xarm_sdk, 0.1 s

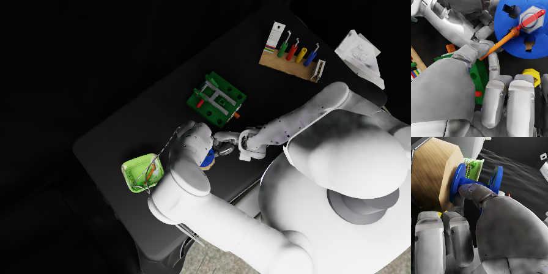R 353 172 62, -8 94 -34, -88 10 47, 0, tips -36 -92 188, -35 -96 188, -22 -78 94, -2 -80 88, 17 -86 79. L 392 136 114, -49 -28 -82, 70 44 -57, 4, tips -46 89 185, -46 102 186, -27 82 91, -7 83 86, 12 89 76. Camera 222 258 1208, 16 -11 -98, -59 -81 -1
right.set_servo_cartesian([353.2, 171.9, 61.8, 126.2, 54.8, -144.4])
right.set_gripper_position(0)
right.move_thumb(-35.8, -92.4, 187.9)
right.move_index(-35.4, -96.4, 188.0)
right.move_middle(-22.4, -78.3, 94.1)
right.move_ring(-2.3, -79.9, 88.4)
right.move_little(16.7, -85.5, 78.7)
left.set_servo_cartesian([392.0, 136.3, 114.4, -145.5, -1.0, 121.6])
left.set_gripper_position(37)
left.move_thumb(-45.8, 89.3, 185.4)
left.move_index(-45.9, 101.7, 185.9)
left.move_middle(-27.3, 82.0, 91.0)
left.move_ring(-7.3, 83.3, 86.2)
left.move_little(12.1, 88.7, 76.0)

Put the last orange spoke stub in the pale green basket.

right.set_servo_cartesian([353.4, 171.7, 61.7, 126.2, 54.8, -144.4])
right.move_thumb(-35.8, -92.2, 188.1)
left.set_servo_cartesian([392.3, 135.2, 121.9, -145.6, -1.0, 121.4])
left.set_gripper_position(0)
left.move_thumb(-45.9, 89.1, 185.5)
